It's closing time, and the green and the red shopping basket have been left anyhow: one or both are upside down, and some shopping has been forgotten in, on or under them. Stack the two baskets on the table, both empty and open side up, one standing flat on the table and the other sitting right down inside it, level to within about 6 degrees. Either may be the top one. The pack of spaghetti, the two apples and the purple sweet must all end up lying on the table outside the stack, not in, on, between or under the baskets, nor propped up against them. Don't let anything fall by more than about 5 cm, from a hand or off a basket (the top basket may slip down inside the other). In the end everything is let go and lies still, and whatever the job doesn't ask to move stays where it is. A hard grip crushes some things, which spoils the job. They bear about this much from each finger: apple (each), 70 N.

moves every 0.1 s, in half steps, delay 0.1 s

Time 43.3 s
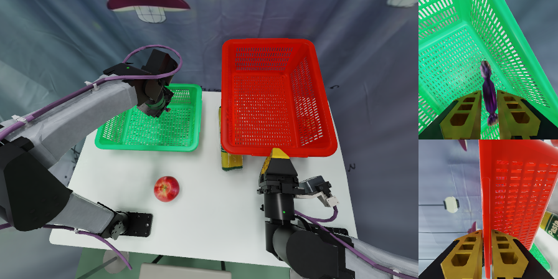C570 R535593281507500600501600500008 L451629332475589538558483579018

L509464477
L511462485
L514462488505500495500
L514462490505500495500
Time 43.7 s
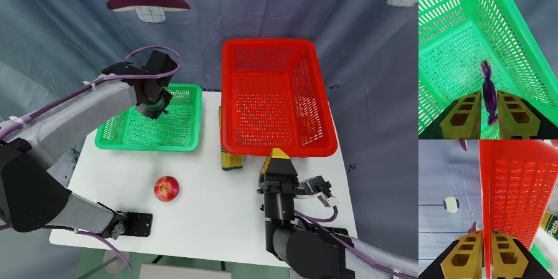C570 R535593281507500600501600500008 L450629330474590535558486580018

L514462490505500495500
L511464493507500494500
L505472497505500495500
L502486500
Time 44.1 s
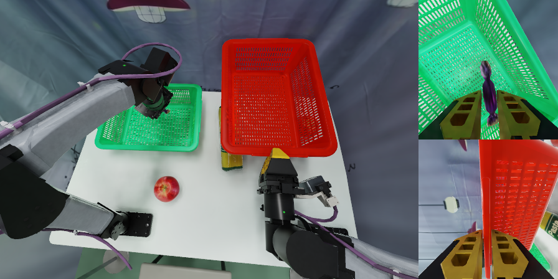C570 R535593281507500600501600500008 L451625329476590537558483579018

hold
L500506500
L500508500
L500506500
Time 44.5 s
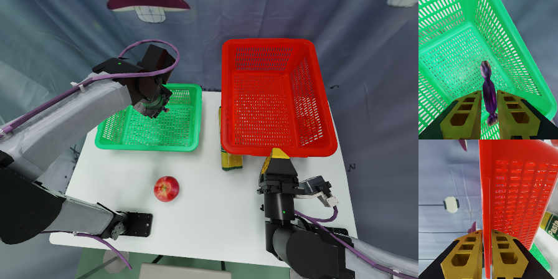C570 R535593281507500600501600500008 L452623329477590537558482579018

L500506500
L500506500
L500506500
L500506500
L500506500
L500506500
L485502499500496502490
L472498496501494504490
L435486487504486509504
L400476477506480515500
L359462463510470522490
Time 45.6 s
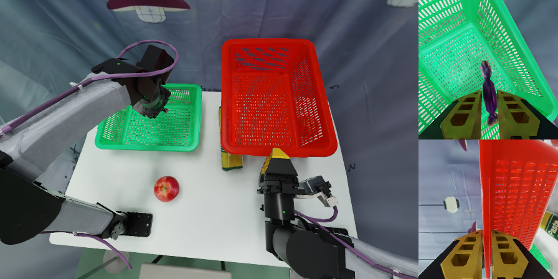C570 R535593281507500600501600500008 L449624328475590536557483581017

L339448455513466528490
L335448440512466530504
L336454427508466533500
L342464411505466536490
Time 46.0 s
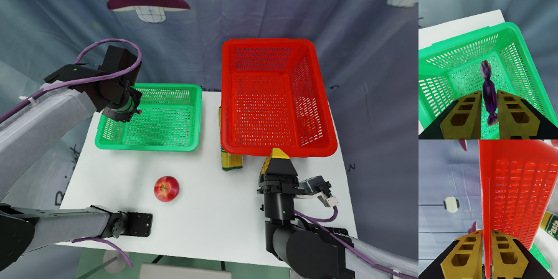C570 R535593281507500600501600500008 L427617322462585536542481589017

L349468403501466537490
L358476391498466535504
L364482381496466534500
L384504370492466527490
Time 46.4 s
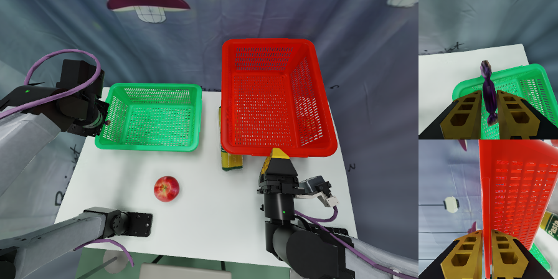C570 R535593281507500600501600500008 L408613310447579531528482594017

L401520364488466519490
L433554370488468503504
L459578376491468490500
L493604395498472474490
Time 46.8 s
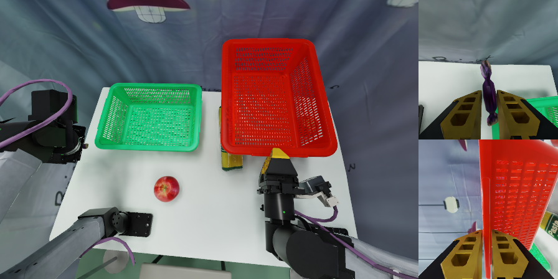C570 R535593281507500600501600500008 L391618288438577515507486599017

L518620415507472461490
L530622447515478459504
L532618472520480464500
L523600494519488477500
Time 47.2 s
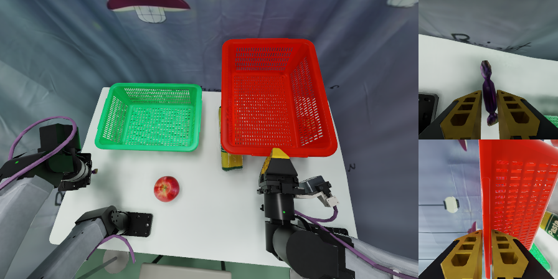C570 R535593281507500600501600500008 L393636272450587505491490599017

L513584509518492487490
L502560516515494494490
L496548516512496497504
L495532512510496500508
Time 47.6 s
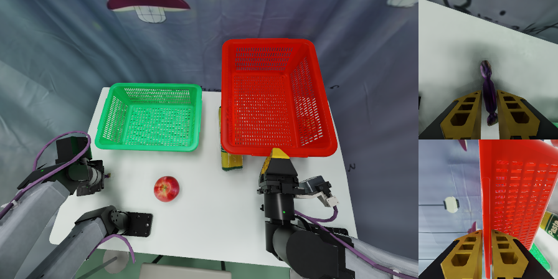C570 R535593281507500600501600500008 L396649271457590507487487598017

L496520507508496500500
L497516505504498501514
L498516499502498500508
L499514494
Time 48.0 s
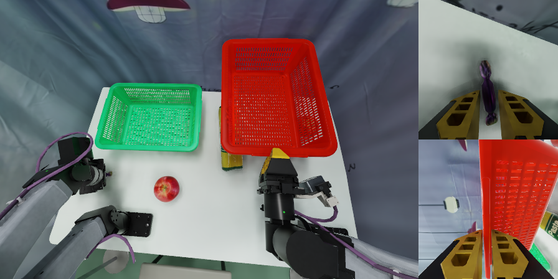C570 R535593281507500600501600500008 L395650273457590510486483598022

L500512492
L500512492
L498510492
L497506497
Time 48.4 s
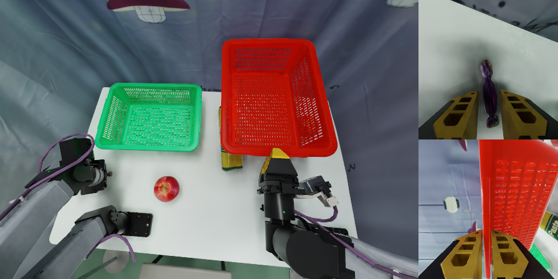C570 R535593281507500600501600500008 L395652272457590510486483598026

L498502499500498500511
L500500500500500500511
L502500500498500500507
L501502498
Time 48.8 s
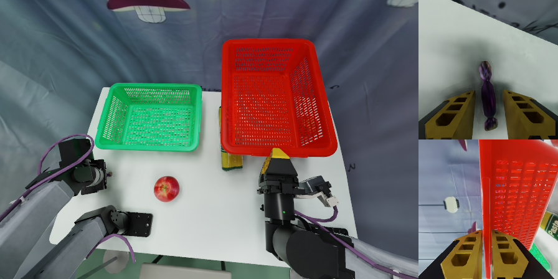C570 R535593281507500600501600500008 L395652273457590511485481597036

L503502495
L501502494
L502502493
L501502494
L501500496
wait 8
R489492498501494504493 L501490498
R476484496502490508493 L505482497
R443464487503476520493 L509458494497504497500
R411442481505462530493 L514434497501506494500
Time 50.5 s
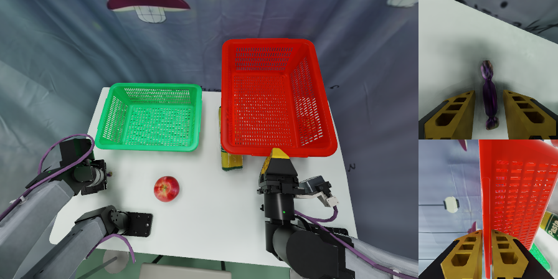C570 R535592281507500600500600500008 L395652271458590509485484597036

R371422476509444537493 L516402506508520484508
R350418475510432539493 L520390507509534471508
R340412484515426535493 L526382506510562465509
R335404489516420533493 L534378506514584464505
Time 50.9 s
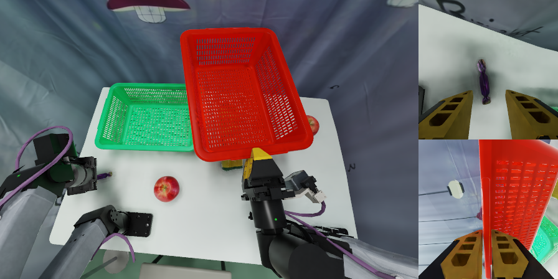C570 R519583278485496599486599502008 L396638273464592515489480597044

R337398507524418529493 L547368517523610476508
R342396520527418524493 L554360528534626488506
R353402540531418517493 L560356535541638508507
R360406549536414512493 L559354537549640523505
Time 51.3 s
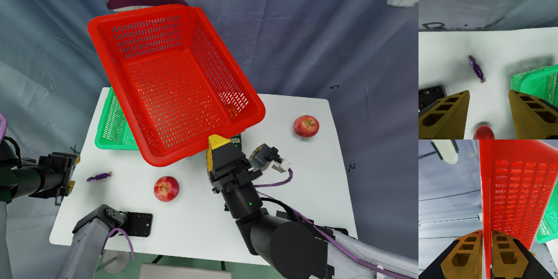C570 R497573283454488588479598503008 L398618274485593533525472593054

R379424563538410505493 L558356535555640540505
R395440567539408499493 L556356534560636551500
R425470570535406491493 L553360532563632565500
R449492568532406486493 L554362534567628572500
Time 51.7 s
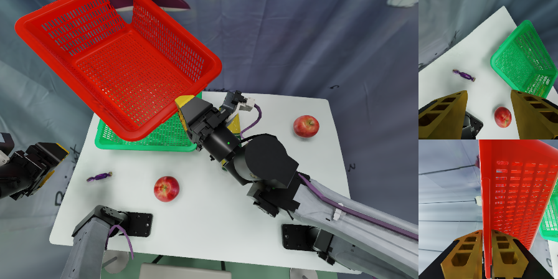C570 R482571302427485567484599505008 L403599277499583556576464555059

R482534560520406483493 L549376531563612573500
R503570553511410477493 L544386528560598570500
R513580530504420476493 L536412522550574554500
R517576512499430480493 L527432518541554541500
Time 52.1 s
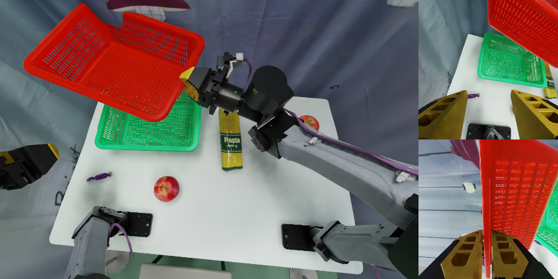C570 R483581321407493537493600501008 L407584280507569572599485505059

R508546490502448489493 L522454515529536526500
R497522480503462495493 L517462512523524517500
R490502478508474500493 L513464511519516512500
R490492486509482502493 L511466510519512510500
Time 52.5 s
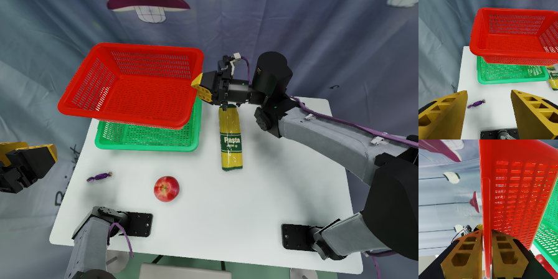C570 R486591323402503517502600493008 L409581281511564576599495489059

R493490496511488503493 L509466510518510508500
R492490500509492504493 L509468510518510508500
R492492502509494504493 L508472508516508506500
R492492502509494504493 L505480505512504505500
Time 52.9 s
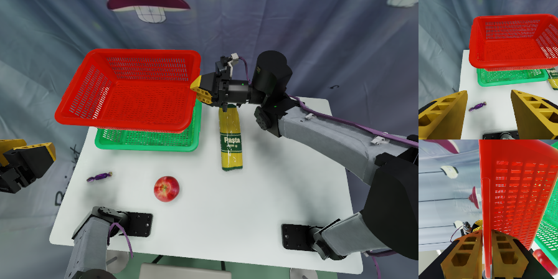C570 R486591321401503513502600494008 L410579282513562578599497486059

R497492503509496504493 L503486503507502504500
R498490500509498504493 L500492502
R498488499509498504493 L498494500
R498488500507500504493 L496498501
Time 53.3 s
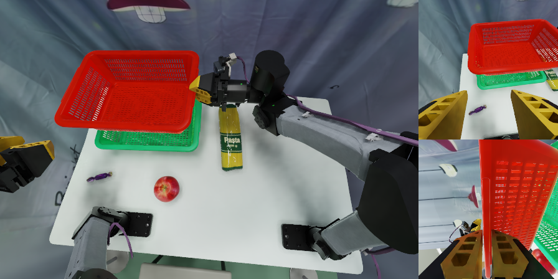C570 R485592321401502511502600495008 L411577282514559579599498484059

R500492502 L496498501
R500496502
hold
hold
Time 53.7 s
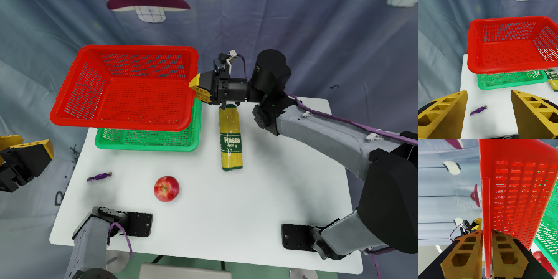C570 R485590321401500510500600499008 L410577283513559580599499484059

hold
R500504502
hold
R500504502
hold
R500512500
R501522498498498499493
R501544494
R502564489498494499493
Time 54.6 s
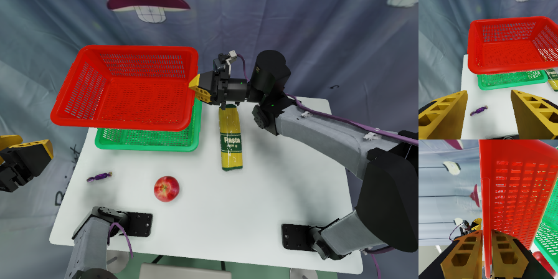C570 R485591322401500510500600499008 L410577283513559580599499484059

R501580487498494499493
R503588487498494499493
R502586485
R504576484
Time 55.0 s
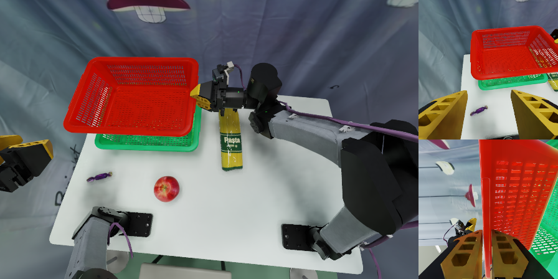C570 R484602322400501509501600497008 L410577283513559580599499484059

R505570486
R505566486
R505562486
R504558484
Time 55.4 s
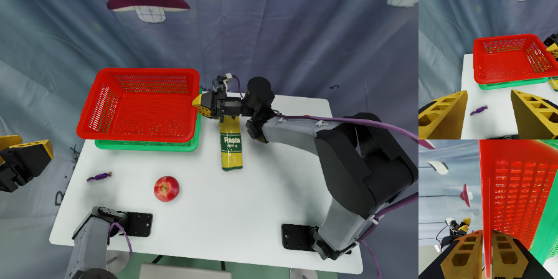C570 R484612322400501509500600498008 L410577282513559580599500484059

R504546484
R505536486
R505526488
R505522488
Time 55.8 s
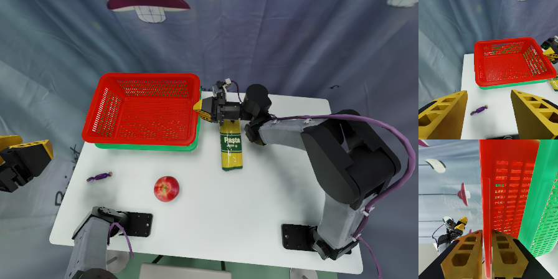C570 R484617321400499508499600499008 L410577282513559580599500484059

R505520488
R505520488
R505522488495500497493
R505522488495500495493
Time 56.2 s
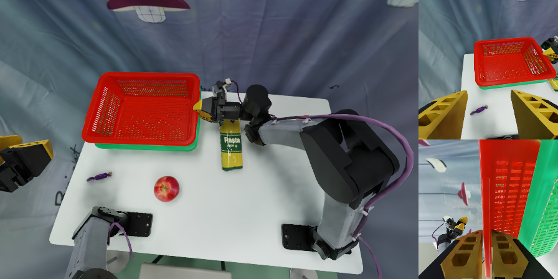C570 R484617321400499508499600500008 L410577282513559580599500484059

R506518490495500497493
R503510495
R501506498
R501506498
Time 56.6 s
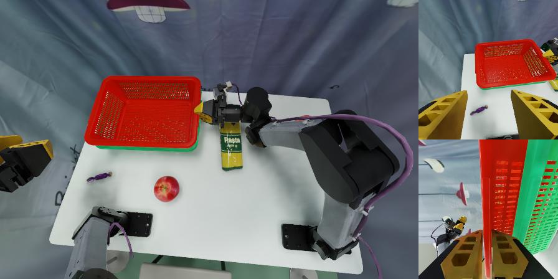C570 R485619320400500508500600499008 L410577282513559580599500484059

R501504498
R500504498
hold
hold
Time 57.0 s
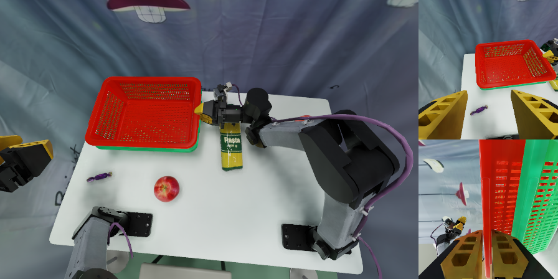C570 R485620320400500508500600498008 L410577282513559580599500484059

hold
R500504500498500499506
R500510500
R501524498490500494514
R503540497485500491505
R505550495481500488506
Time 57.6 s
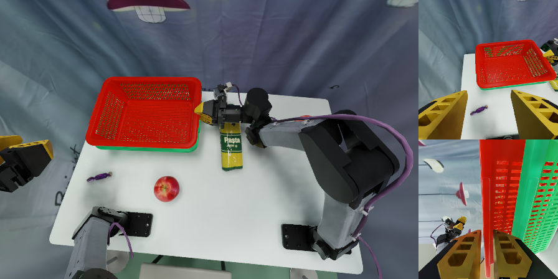C570 R485620320400500508500600498015 L410577282513559580599500484059

R505560495476500487500
R521554493477500489500
R539548492479500491500
R563536489479498491511
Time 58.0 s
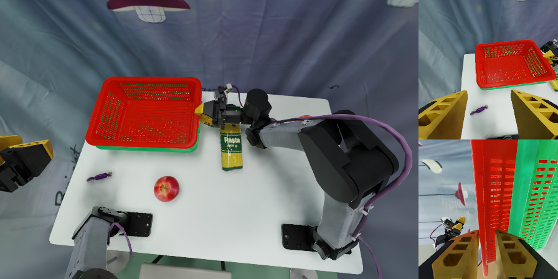C570 R486621319400501508501600497018 L410577282513559580599500484059

R583518488480498493511
R582466490491496496529
R570412491503496503523
R543382490516494506520
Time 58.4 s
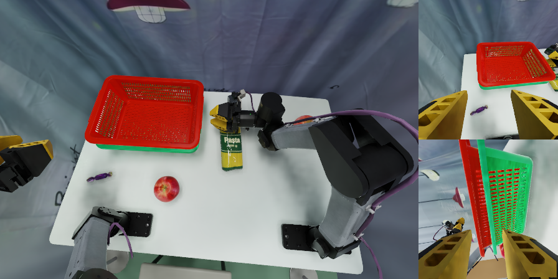C570 R497628319401505510504599488040 L410577282513559580599500484059

R528390487518494508508
R513440485507492502505
R505476488498494500500
R502490491496496499500
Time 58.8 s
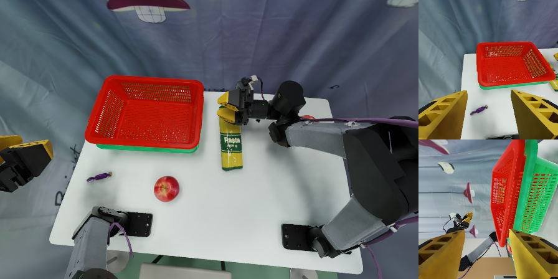C570 R503611319400499509499600500059 L410577282513559580599500484059

R501490494
R501490494
R501490496
R501490496
R501490496
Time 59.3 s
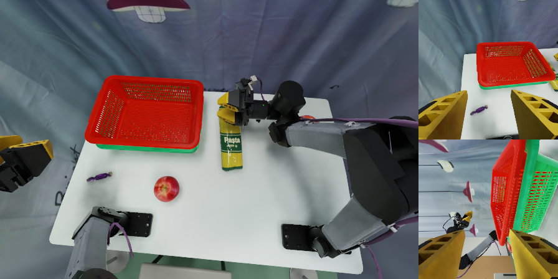C570 R503611318400499508499600500060 L410577282513559580599500484059

R501490498
R501496498
hold
R500504500
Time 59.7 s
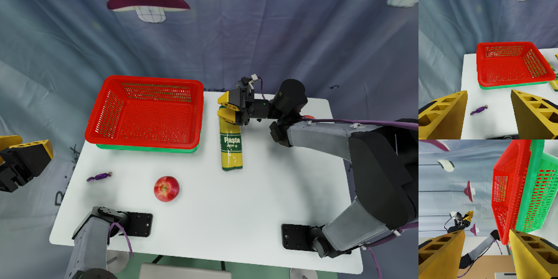C570 R503610318400500507500600499060 L410577282513559580599500484059

hold
hold
hold
hold
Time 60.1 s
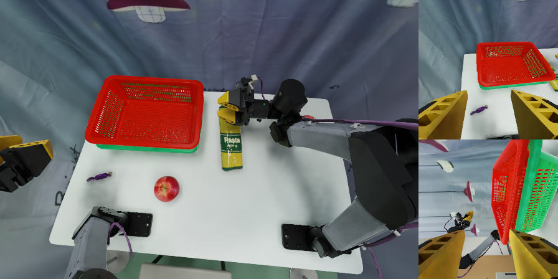C570 R503610318400500507500600498060 L410577282513559580599500484059

hold
hold
hold
hold
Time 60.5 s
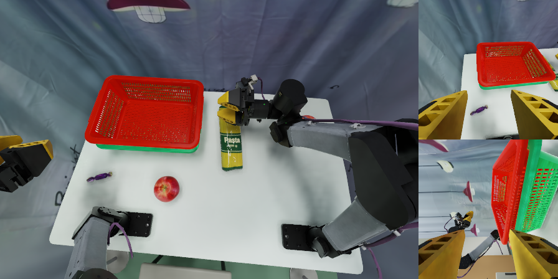C570 R503610318400500507500600498060 L410577282513559580599500484059

hold
hold
hold
hold
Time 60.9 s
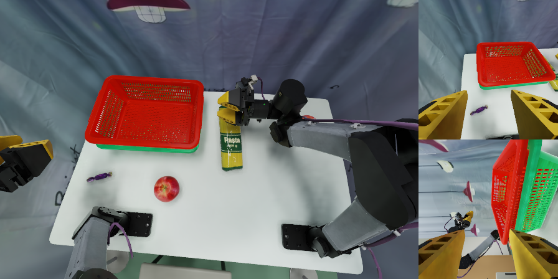C570 R503610318400500507500600498060 L410577282513559580599500484059

hold
hold
hold
hold
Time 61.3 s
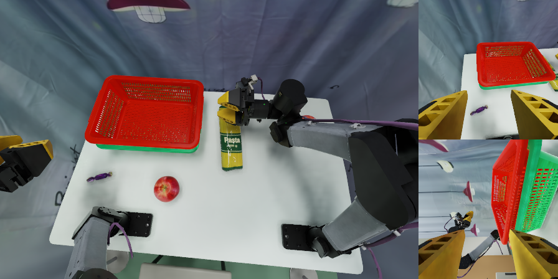C570 R503610318400500507500600498060 L410577282513559580599500484059

done
